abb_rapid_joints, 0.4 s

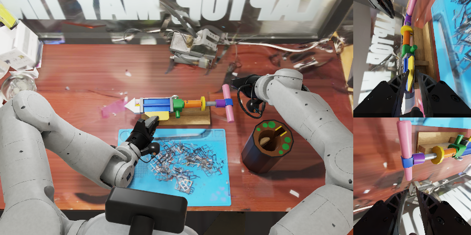R joints 4 -47 -32 -71 -52 -29 -1, 598 -162 143, 44 45 -77, -19 89 41, 23. L joints 7 -58 59 -109 -46 27 68, 448 88 88, 89 -30 -35, -38 -6 -92, 22. Camera 0 -62 1121, 41 7 -91, 17 -98 0
T_ROB_R: MoveAbsJ [3.6,-47.4,-32.0,-71.0,-51.7,-28.5,-1.2], vmax, fine, tool0;
T_ROB_R: g_MoveTo 23.1;
T_ROB_L: MoveAbsJ [7.2,-58.1,58.9,-109.4,-45.9,26.8,67.6], vmax, fine, tool0;
T_ROB_L: g_MoveTo 22.3;

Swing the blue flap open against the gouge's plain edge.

T_ROB_R: g_MoveTo 22.5;
T_ROB_L: MoveAbsJ [-3.5,-54.9,58.9,-115.1,-49.2,23.7,53.7], vmax, fine, tool0;
T_ROB_L: g_MoveTo 21.9;
